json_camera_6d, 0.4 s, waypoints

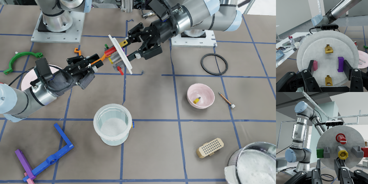R -135 -104 660, 84 -53 10, 49 69 -53, 31. L -39 -128 633, -86 51 0, -42 -71 56, 62. Camera 801, 5 -50 -86
{"right": {"position": [-0.135, -0.104, 0.660], "rotation": [-0.215, -0.496, -0.841, 0.491, 0.690, -0.532], "gripper": 0.031}, "left": {"position": [-0.039, -0.128, 0.633], "rotation": [-0.287, -0.484, -0.827, -0.419, -0.713, 0.563], "gripper": 0.062}}

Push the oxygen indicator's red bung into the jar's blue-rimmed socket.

{"right": {"position": [-0.223, -0.129, 0.763], "rotation": [0.308, -0.583, -0.752, 0.565, 0.748, -0.348], "gripper": 0.031}, "left": {"position": [-0.039, -0.128, 0.633], "rotation": [-0.287, -0.484, -0.826, -0.419, -0.712, 0.563], "gripper": 0.022}}
